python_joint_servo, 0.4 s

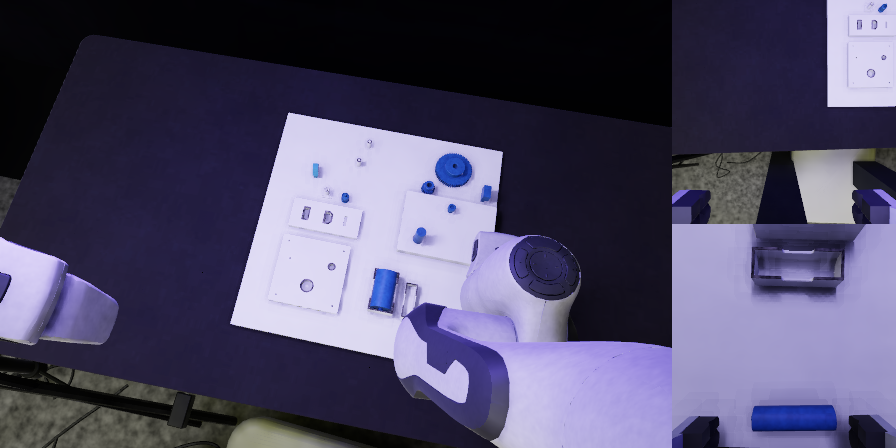R joints 3 26 0 -140 -1 166 -44, 475 -221 37, 0 0 -100, 100 5 0, 71. L joints 0 -38 0 -159 0 120 45, 326 253 314, -1 -1 -100, 1 -100 1, 78. Camera 305 -50 807, 33 7 -94, 22 -98 0
right.servo_j([0.054, 0.455, 0.006, -2.436, -0.014, 2.891, -0.763])
right.gripper.move(0.071)
left.servo_j([0.006, -0.670, 0.006, -2.777, -0.008, 2.093, 0.794])
left.gripper.move(0.078)

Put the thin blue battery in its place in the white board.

right.servo_j([0.055, 0.492, 0.003, -2.408, -0.015, 2.899, -0.761])
